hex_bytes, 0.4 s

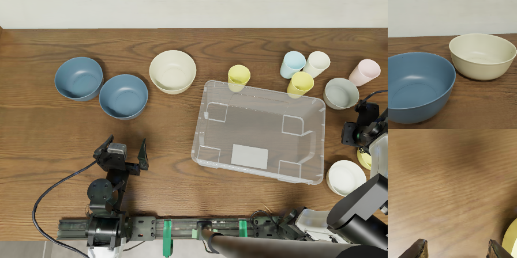R 505 799 261, 20 90 38, 97 -15 -17, 37. L -185 739 216, 14 13 98, 99 -3 -13, 93. Camera 904, 1 95 32, 100 -1 0

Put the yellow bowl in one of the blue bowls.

7489547FD7EB7F982D9D6800800800800800800000
